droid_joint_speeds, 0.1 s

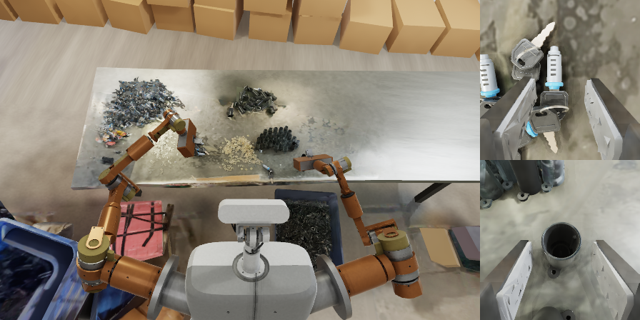R joints 149 -68 -95 -101 19 86 18, 579 -305 43, 64 10 -76, 15 -99 0, 34. L joints -1 68 -43 -67 -68 89 43, 612 221 58, 0 -29 -96, -100 2 0, 26. Camera -130 46 1284, 49 -3 -87, -1 -100 2

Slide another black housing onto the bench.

[0.01, 0.00, -0.01, 0.08, 0.00, -0.06, -0.03, 0.61, 0.00, 0.00, 0.00, 0.00, 0.00, 0.00, 0.00, 0.69]
